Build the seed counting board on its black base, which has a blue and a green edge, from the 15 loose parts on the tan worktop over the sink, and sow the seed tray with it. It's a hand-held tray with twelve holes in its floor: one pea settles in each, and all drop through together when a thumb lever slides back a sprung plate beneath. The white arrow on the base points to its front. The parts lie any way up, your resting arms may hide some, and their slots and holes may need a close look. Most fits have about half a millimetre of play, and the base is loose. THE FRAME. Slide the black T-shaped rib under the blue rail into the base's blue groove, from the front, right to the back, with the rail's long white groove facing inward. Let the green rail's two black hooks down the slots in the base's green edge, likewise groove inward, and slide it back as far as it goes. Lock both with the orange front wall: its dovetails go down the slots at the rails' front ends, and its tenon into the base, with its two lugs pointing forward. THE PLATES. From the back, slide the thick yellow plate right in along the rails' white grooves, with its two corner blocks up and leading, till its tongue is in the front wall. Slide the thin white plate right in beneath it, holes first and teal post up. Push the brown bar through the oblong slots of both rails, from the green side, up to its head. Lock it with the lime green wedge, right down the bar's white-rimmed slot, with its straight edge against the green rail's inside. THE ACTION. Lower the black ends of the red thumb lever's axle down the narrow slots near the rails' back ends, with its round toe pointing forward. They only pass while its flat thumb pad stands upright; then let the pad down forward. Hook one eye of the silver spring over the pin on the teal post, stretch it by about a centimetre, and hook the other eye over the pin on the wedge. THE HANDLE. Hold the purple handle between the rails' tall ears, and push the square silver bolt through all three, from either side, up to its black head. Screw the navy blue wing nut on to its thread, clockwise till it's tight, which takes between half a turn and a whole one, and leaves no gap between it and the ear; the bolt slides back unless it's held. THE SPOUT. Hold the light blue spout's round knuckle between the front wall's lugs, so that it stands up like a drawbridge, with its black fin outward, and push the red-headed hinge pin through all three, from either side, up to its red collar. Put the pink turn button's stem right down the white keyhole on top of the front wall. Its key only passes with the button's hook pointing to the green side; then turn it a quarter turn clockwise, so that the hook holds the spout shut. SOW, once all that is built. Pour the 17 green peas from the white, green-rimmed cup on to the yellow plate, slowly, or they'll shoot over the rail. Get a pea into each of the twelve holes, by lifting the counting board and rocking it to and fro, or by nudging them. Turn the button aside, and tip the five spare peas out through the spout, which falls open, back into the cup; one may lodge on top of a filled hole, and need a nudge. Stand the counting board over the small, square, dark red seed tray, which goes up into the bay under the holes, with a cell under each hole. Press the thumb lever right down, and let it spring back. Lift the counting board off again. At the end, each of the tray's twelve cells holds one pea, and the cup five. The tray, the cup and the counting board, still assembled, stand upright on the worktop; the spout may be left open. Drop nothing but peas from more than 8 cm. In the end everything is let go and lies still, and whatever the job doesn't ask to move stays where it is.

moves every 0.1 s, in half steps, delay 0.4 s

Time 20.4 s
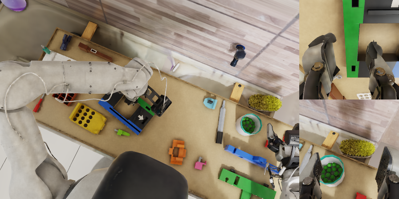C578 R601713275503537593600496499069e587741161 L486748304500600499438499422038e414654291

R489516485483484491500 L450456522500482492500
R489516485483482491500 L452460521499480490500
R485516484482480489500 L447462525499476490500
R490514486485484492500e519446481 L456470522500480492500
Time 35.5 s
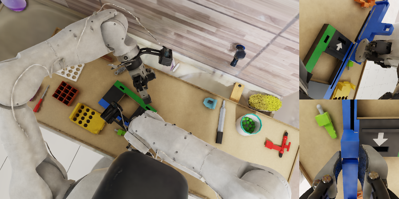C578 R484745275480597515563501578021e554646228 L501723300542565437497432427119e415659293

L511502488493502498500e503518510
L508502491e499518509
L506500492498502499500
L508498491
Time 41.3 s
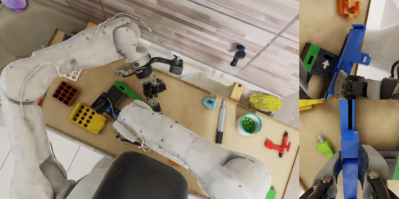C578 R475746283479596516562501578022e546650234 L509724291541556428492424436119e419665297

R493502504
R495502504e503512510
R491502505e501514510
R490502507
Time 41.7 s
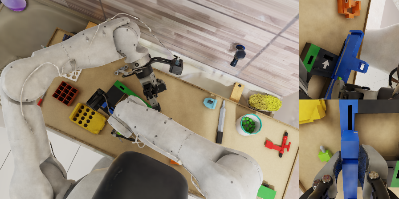C578 R472747286479596516562501578022e543652236 L509724291541556428492424436119e419665297

R490502507
R493502504
hold
hold
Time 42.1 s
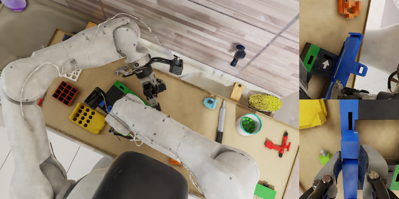C578 R470747287479596515562501578022e542654238 L509724291541556428492424436119e419665297

hold
hold
R491502505
R483502512
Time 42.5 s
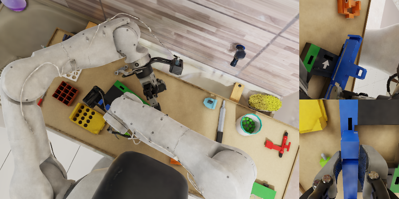C578 R469747288479596516562501578021e541654239 L509724291541556428492424436119e419665297

R478502515
R478502517
R478502517
R478502517e488524516
R478502517e488526516
R476502516
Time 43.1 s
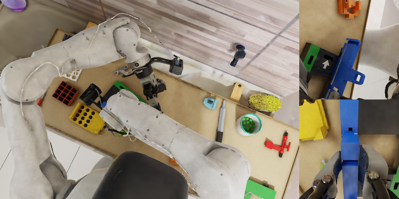C578 R466747291479597515562501578022e538656240 L509724291541556428492424436119e419665297

R478502517
R478502517
R486502510
R488502510
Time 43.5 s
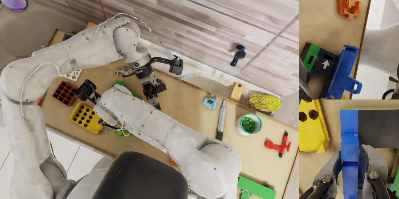C578 R461747294479597515562501578022e534660243 L509724291541556428492424436119e419665297

R487502512e493520511
R486502510e493522511
R492500507
R494500506
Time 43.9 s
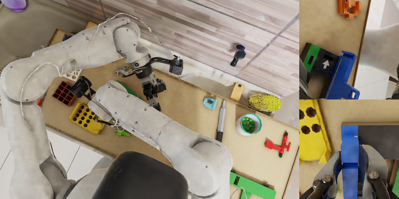C578 R457747297479596515562501578022e531662244 L509724291541556428492424436119e419665297

R492500507
R494500506
R494500506
R492500509
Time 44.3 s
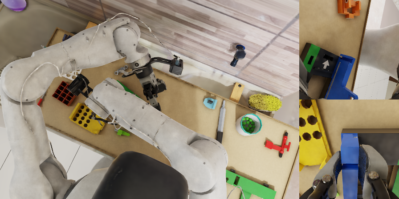C578 R455747299479597515562501578022e529665245 L509724291541556428492424436119e419665297

R495500506
hold
Re506508505
Re506508505
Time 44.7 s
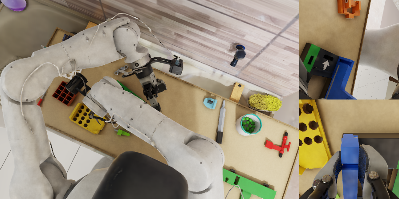C578 R454747300479597515562501578022e527666245 L509724291541556428492424436119e419665297

hold
hold
hold
R497502503
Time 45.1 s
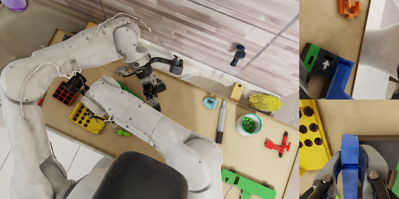C578 R453747300479597515562501579022e527667246 L509724291541556428492424436119e419665297

R491504505
R491504505
R494504502
R496504499
R498504499
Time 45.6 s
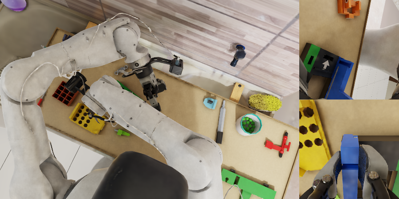C578 R453747300479597515562501578022e527668246 L509724291541556428492424436119e419665297

R498504499
R498502499
R498502499
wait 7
R498502499498498501518
R498502499498498501518
R501500502500500500512
R503498503
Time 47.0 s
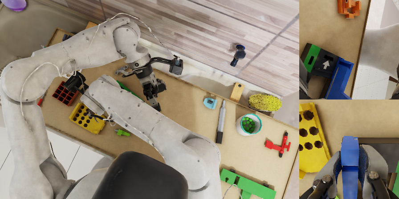C578 R452747301479597515563501578022e526668246 L509724291541556428492424436119e419665297

hold
hold
hold
L505476517509496501500
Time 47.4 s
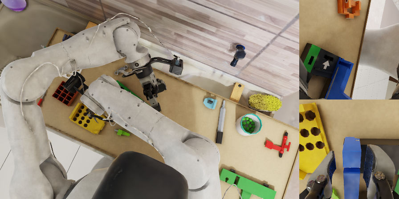C578 R452748301478597515562502579039e526669246 L509724291541556428492424436119e419664297

L513452534518492505500
L514450533520494504500
L496460535525492505500
L478466542530486510500
L467462550534482508500
L461466550534482508500
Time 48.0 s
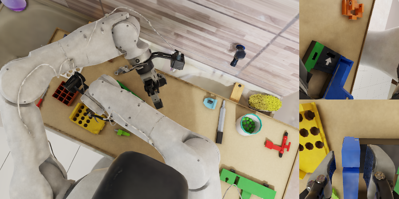C578 R452748301478597515562502579039e526669246 L510719296542562434496429430119e418661295

L454468548531482507500
L451468546531482505500
L467478529521488502500
L465478528519490500500
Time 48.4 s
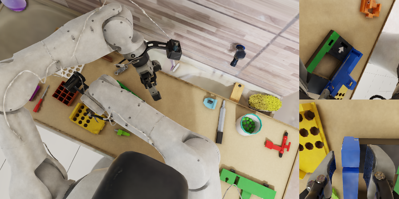C578 R452748301478597515562502579039e526669246 L505713305543577454508446416119e413652289

L452478536521486502500
L457474536521486500500e462482466
L455476531519488500500e464484465
L444478534521488502500
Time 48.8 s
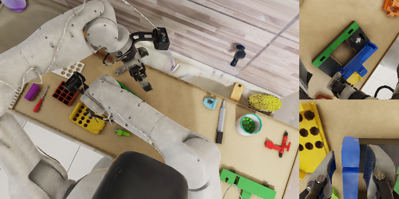C578 R452748301478597515562502579039e526669246 L496708313544586474519463409119e405646282

L440476537521486500500
L467482521513492500500
Re504508505 L466484519510494499500
Re504510505 L448484527515492500500
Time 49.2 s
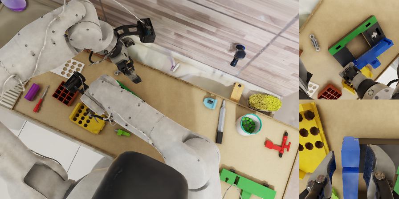C578 R452748301478597515562502579039e526669246 L486704321545589492528477407119e397644277

R495500497 L437480532516488499500
L462486518510494499500
L459490515508496500500
L441492520510494499500
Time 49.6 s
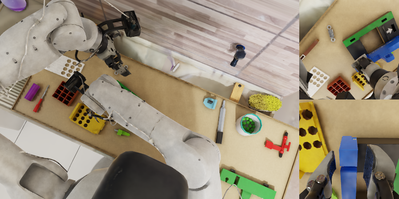C578 R452748301479597515562501579039e526669247 L477700327544590504534488407119e389645272

L434488524512492498500
L460492514506496498500
L460498512504498499500
L441502520506498500500
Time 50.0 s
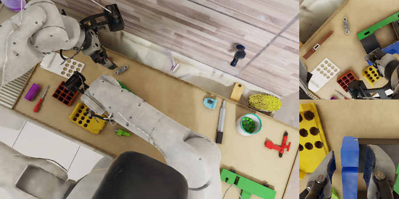C578 R452748301478597515562502579039e526670247 L466698332544589514539496408119e382648268

L431502521506498500500
L458500513
L458506513
L441514514501502502500
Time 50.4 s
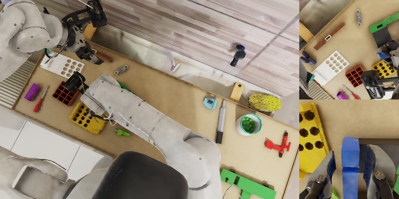C578 R452748301478597515562502579039e527670247 L455697335543588521542500409119e375653265

L432518517501502502500e479522488
L458510513e492502488
L459516509498502501500
L448528508497506503500
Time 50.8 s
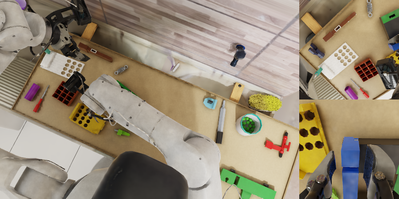C578 R452748301478597515562502579039e527670247 L444699338542588522542503409119e369659264

L438538511495504504500
L460522506e496500493
L465528500496502501500e495500489
L456540495497504505500
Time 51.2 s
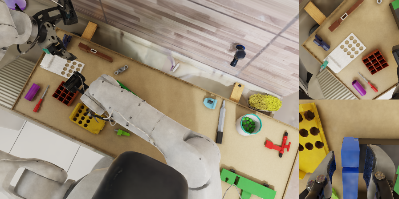C578 R452748301478597515562502579039e527670247 L434703340542589520539503408119e366662262

L450554493493504504500
L473530494e495502489
R507472496 L489508499e505474488
R512442490 L496496501
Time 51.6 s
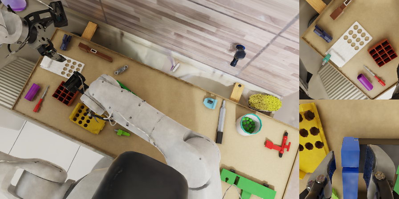C578 R452748301478597515562502579039e527670247 L425710341540590517537501407119e365665261

R510454497
R515456493502500499529
R523446487499498498529 Le506480492
R526428488500500500518 Le508476491
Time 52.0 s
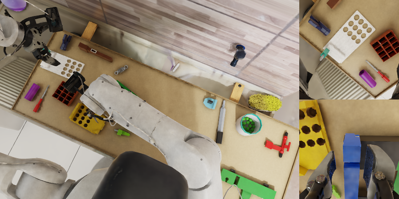C578 R453745300479597514562502579039e527668246 L420715340539591514535499406119e363666260

R515458493e503460476 L496502499
R527470485500498500500e513456473
R552470478500496494500
R561460473
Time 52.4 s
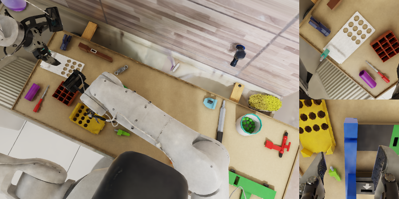C578 R456734298479597514562502579066e531662244 L420715340539591514535499406119e364665259

R534476481
R537484478499498498500e520464469
R551486468499496496500e529456460 Le505488494
R570480470501498496500 Le505488494
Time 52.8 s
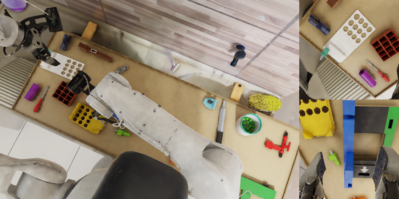C578 R463727294480597513560502580068e535654239 L419716340539591514535499406119e364664259

R542488481
R542494479499498498500
R555496466499496496500e529470458
R567492465499498496500e535466450
